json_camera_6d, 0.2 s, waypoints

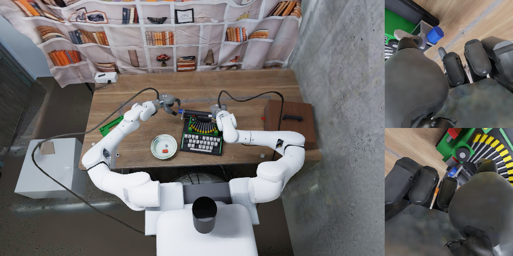R 125 -52 1364, 10 49 87, -14 87 -47, 44, tips -51 -138 234, -51 -194 235, -14 -138 140, 5 -143 133, 20 -150 124. L -93 -109 1407, 27 49 83, 14 -87 47, 35, tips -67 146 221, -66 189 221, -32 150 130, -9 154 129, 2 168 111. Camera 1332, -1 -47 -88
{"right": {"position": [0.125, -0.052, 1.364], "rotation": [0.985, 0.077, -0.152, -0.141, 0.870, -0.473], "gripper": 0.044, "thumb": [-0.051, -0.138, 0.234], "index": [-0.051, -0.194, 0.235], "middle": [-0.014, -0.138, 0.140], "ring": [0.005, -0.143, 0.133], "little": [0.020, -0.150, 0.124]}, "left": {"position": [-0.093, -0.109, 1.407], "rotation": [-0.952, 0.012, 0.307, 0.139, -0.874, 0.466], "gripper": 0.035, "thumb": [-0.067, 0.146, 0.221], "index": [-0.066, 0.189, 0.221], "middle": [-0.032, 0.150, 0.130], "ring": [-0.009, 0.154, 0.129], "little": [0.002, 0.168, 0.111]}}

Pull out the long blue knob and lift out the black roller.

{"right": {"position": [0.105, -0.064, 1.378], "rotation": [0.985, 0.076, -0.152, -0.140, 0.870, -0.473], "gripper": 0.043, "thumb": [-0.051, -0.138, 0.234], "index": [-0.051, -0.194, 0.235], "middle": [-0.014, -0.138, 0.140], "ring": [0.005, -0.143, 0.133], "little": [0.020, -0.150, 0.124]}, "left": {"position": [-0.080, -0.114, 1.429], "rotation": [-0.951, 0.010, 0.308, 0.141, -0.874, 0.465], "gripper": 0.038, "thumb": [-0.067, 0.146, 0.221], "index": [-0.066, 0.189, 0.221], "middle": [-0.032, 0.150, 0.130], "ring": [-0.009, 0.154, 0.129], "little": [0.002, 0.168, 0.111]}}
